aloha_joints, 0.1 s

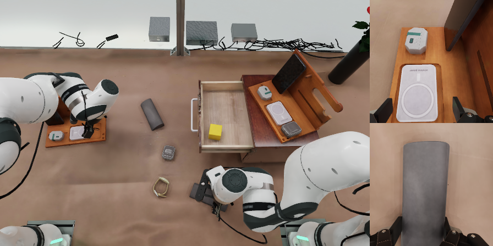R joints 36 15 25 -153 -28 165 17, 158 -154 11, 0 1 -100, 94 -35 0, 63. L joints -28 27 7 -123 33 127 -145, 484 449 42, -7 58 -81, 99 13 1, 88. Camera 14 7 1021, 45 -3 -89, -1 -100 2
[-0.481, 0.466, 0.117, -2.151, 0.570, 2.215, -2.522, 1.00, 0.635, 0.258, 0.431, -2.670, -0.480, 2.887, 0.299, 0.72]

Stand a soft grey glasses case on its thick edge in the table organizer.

[-0.474, 0.426, 0.104, -2.177, 0.541, 2.210, -2.505, 1.00, 0.642, 0.262, 0.424, -2.670, -0.489, 2.884, 0.307, 0.27]
